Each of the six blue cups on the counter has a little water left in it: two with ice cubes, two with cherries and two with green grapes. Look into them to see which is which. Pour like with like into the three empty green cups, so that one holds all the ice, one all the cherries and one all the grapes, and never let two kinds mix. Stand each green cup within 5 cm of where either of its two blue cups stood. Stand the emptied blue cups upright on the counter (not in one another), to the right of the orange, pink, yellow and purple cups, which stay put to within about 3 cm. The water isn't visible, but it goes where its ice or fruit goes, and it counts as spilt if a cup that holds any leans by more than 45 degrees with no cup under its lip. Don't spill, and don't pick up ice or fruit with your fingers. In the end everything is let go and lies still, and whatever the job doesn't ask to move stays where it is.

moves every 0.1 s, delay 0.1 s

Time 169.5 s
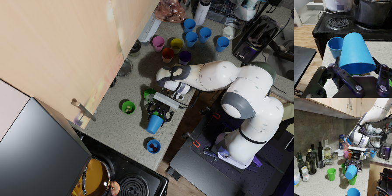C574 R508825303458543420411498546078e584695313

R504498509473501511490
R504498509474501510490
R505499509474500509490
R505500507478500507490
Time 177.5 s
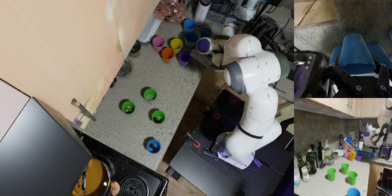C574 R600839431536582545422500563078e596701330

R490513510501496500490
R490513509501496500490
R490513509501496500490
R490511509501496500490
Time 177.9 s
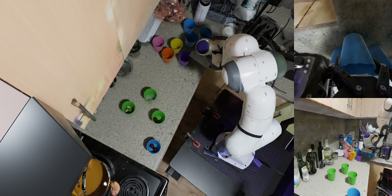C574 R600842431536581545423499563078e595703332

R490508509500496500490
R490505509500496500490
R490503508500496500490
R490503508500496500490
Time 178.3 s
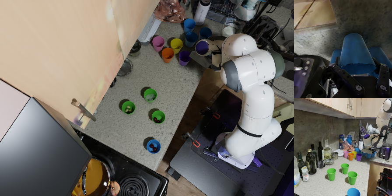C574 R600843431536581545423499563078e594704333

R490503507500496500490
R492503506500496500490
R495503504500497500490
R498502503
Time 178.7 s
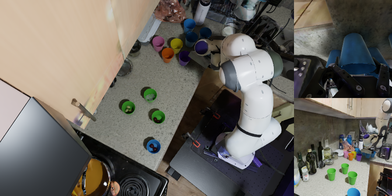C574 R597844433535581547421498561078e593705333

hold
hold
R501498499
R500498499
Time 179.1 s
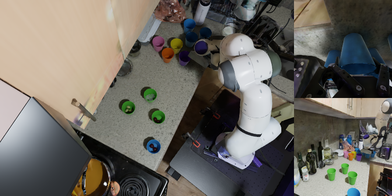C574 R597844433534581547421499561078e593706334

R500498499
R500498499
R500498499
R500498499
R500498499
R500498499
R500498499
R500499498
R500499498
R500499498
R500500498
R501500498
R501501497
R501501497
R501500498500500500514
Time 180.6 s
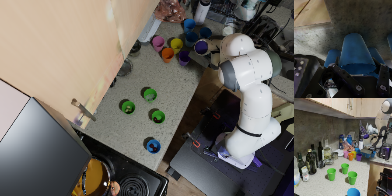C574 R597844433534581547420499560078e593706333

R500500499500500500510
R500499500500500500510
R500500500500500500505
hold
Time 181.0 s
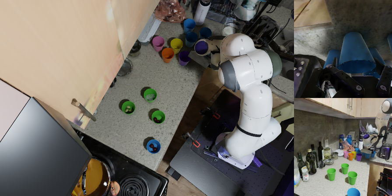C574 R597844433534581547420499560087e593705333

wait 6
R499491498
R497481496
R495467492
R494456489
R493452483499501499500
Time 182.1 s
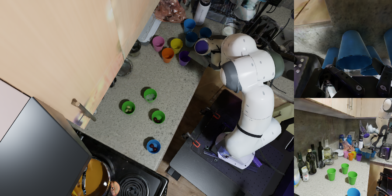C574 R596838433533581548419498559087e595702330

R492451478499500499500
R489463469499499499500
R486475463499497499500
R482487456498496499500
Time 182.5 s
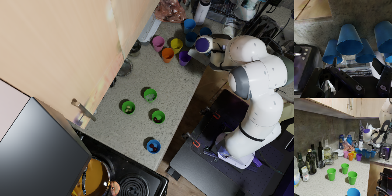C574 R591826428531581550417497556087e598694321

R479494453499495499500
R478496453499494498500
R477496454500494499500
R477496455501495499500
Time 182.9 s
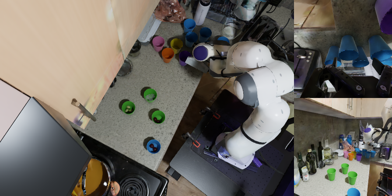C574 R584825415527582550412500548087e600690313

R477495456502495500500
R478495456502496500500
R478495456502496500500
R478494457502496500500
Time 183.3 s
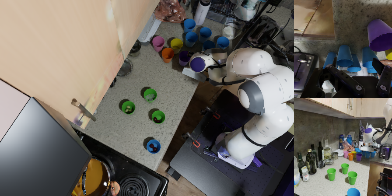C574 R576826402523583552408500540087e602687307

R477494457503495500500
R477494458503495500500
R478494458503495500500
R478494459502495500500
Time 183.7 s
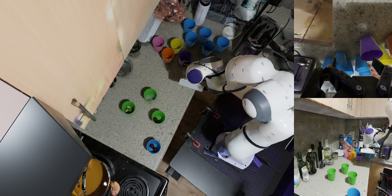C574 R568826389518582554405500532087e603685301

R478494459502495500500
R477494460503495501500
R477494460503496501500
R477495460503496501500
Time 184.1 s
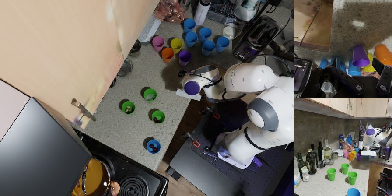C574 R560825376513582555403500523087e604683295

R477495460502496501500
R476495460502495501500
R476495460502496501500
R476495460502496501500
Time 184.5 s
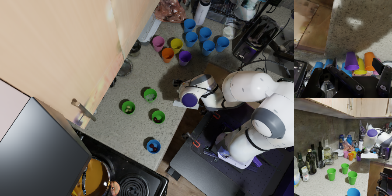C574 R552825364508582557401500513087e605682290

R476495459501497502500
R476496459501497502500
R476496459501497502500
R475496459501497501500
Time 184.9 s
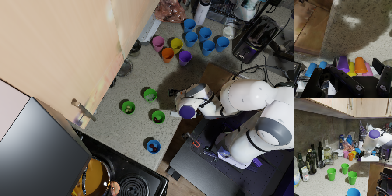C574 R544825352503582558400500504087e606682286

R475496458501497501500
R474496459501497502500
R474497459500496502500
R474497459500497502500
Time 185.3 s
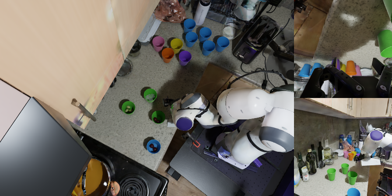C574 R536825339498581558400500496087e605681283

R475497459500497502500
R474497458500497502500
R473497458500496502500
R471499459500496502500
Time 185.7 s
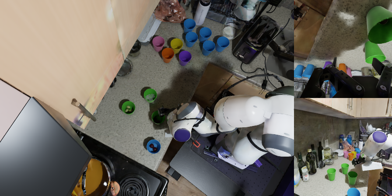C574 R529825326493582557401500487087e605681280

R471502461500497502500
R476503472
R479508475499501501500
R481512478499501501500
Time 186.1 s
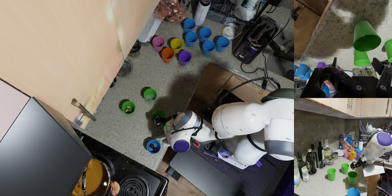C574 R523825317488581558402500480087e603682279

R481514479
R482514481499502501500
R484511486
R485510488499502501500
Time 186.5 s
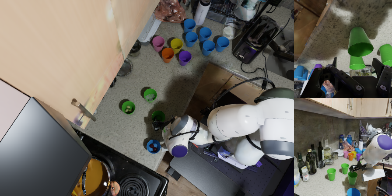C574 R521827312487581557402500478087e599682280

R486509490
R486509490500502501500
R486509490500501502500
R486509490
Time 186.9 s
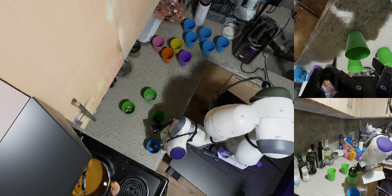C574 R519829310487581557403501477087e596683281

R486509490
R487507492
R488505494
R490504496500503502500
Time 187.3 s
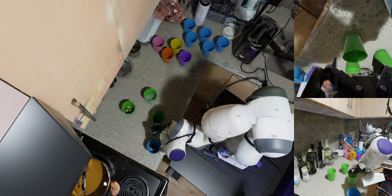C574 R518830308486581556403500476087e594683281

R491504497500503502500
R491503497500503502500
R491503497500503502500
R492503497
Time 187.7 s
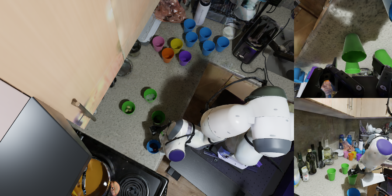C574 R517830308486581557403499477087e593684281

R495503498
R498503500
hold
R501500502
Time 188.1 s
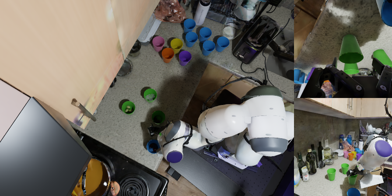C574 R516832307486581557402499478087e591684282

R501499501
R501498500
R501498500
R501498500
R501498500
R501498500
R501498500
R501498500
R501498500
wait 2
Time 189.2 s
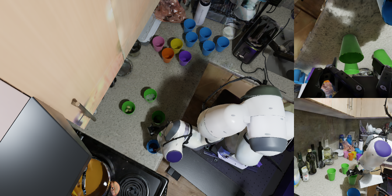C574 R516831307486581557402499478087e591684282

hold
R502500499
hold
hold
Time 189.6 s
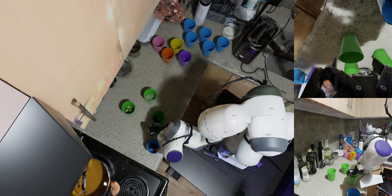C574 R516831307486581557402499478087e592684282

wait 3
R499507501
R498513503
R496521505
R495529507
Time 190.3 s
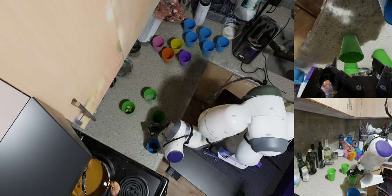C574 R516832308485580558403499476087e590685283

R494535509
R492538511
R490535515
R490532518498503500500
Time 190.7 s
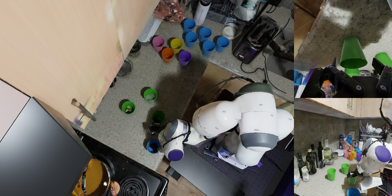C574 R516839310485581557403499476087e584687286

R489525521
R489519522
R489514519
R490511516
